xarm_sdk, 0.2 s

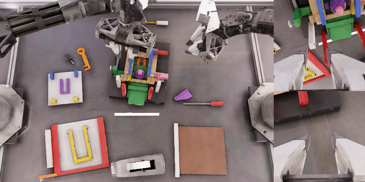R 208 -179 81, 4 62 -78, 94 -29 -18, 29. L 138 37 165, -23 5 -97, -36 -93 4, 25. Camera -161 14 798, 30 -2 -96, -1 -100 1
right.set_servo_cartesian([208.1, -179.1, 80.8, -167.2, -36.5, 65.1])
right.set_gripper_position(403)
left.set_servo_cartesian([137.7, 36.7, 164.6, 177.7, 13.7, -21.8])
left.set_gripper_position(346)

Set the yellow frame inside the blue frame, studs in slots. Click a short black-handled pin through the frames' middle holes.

right.set_servo_cartesian([206.9, -211.7, 70.9, -171.1, -39.9, 60.3])
right.set_gripper_position(406)
left.set_servo_cartesian([106.2, 53.6, 168.9, 177.6, 11.5, -29.1])
left.set_gripper_position(351)
